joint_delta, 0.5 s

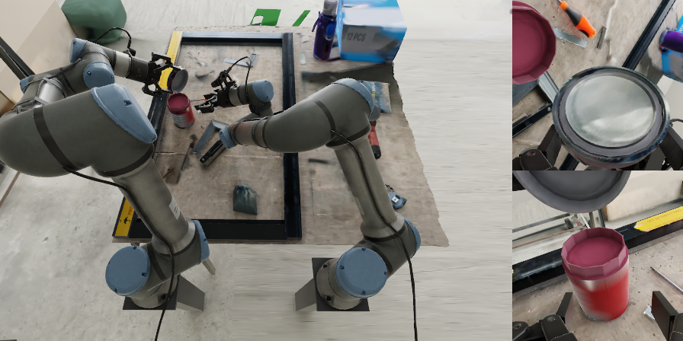R joints -54 -138 -88 13 121 -11, 669 199 138, 27 84 -47, 92 -37 -13, 70. L joints -61 -108 -95 -76 38 -8, 658 270 256, 30 -74 -60, 51 -41 75, 85. Camera -129 -24 961, 50 0 -86, 1 -100 1

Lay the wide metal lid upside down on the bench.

R476531530546535651458 L513464544311417417485
